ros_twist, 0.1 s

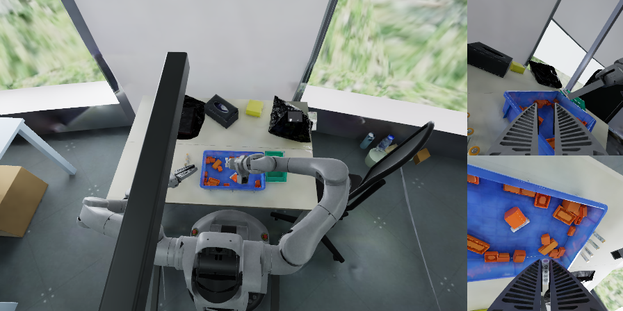R 539 23 139, 41 42 -81, -32 90 30, 12. L 507 214 136, 61 -78 -13, -66 -59 47, 27. Camera -133 -47 1361, 52 3 -86, 7 -100 1

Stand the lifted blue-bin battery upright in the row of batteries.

right_twist: {linear: {x: -0.067, y: 0.064, z: -0.015}, angular: {x: 0.09, y: -0.34, z: 0.26}}
right_gripper: {position: 0.000}
left_twist: {linear: {x: 0.015, y: -0.054, z: 0.025}, angular: {x: -0.08, y: 0.10, z: -0.14}}
left_gripper: {position: 0.030}
